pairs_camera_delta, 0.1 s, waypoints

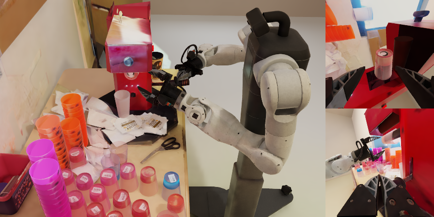R 72 -132 1441, -59 53 -61, -80 -26 54, 0. L -74 -116 1254, -86 -50 12, 38 -77 -51, 79. Camera 965, 0 -80 -60

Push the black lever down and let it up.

R: position x=+3 y=+17 z=+13 rotation rx=-0.1 ry=-1.7 rz=+2.2 | L: position x=-1 y=+0 z=+0 rotation rx=+0.7 ry=+0.3 rz=+0.1 grip=+1
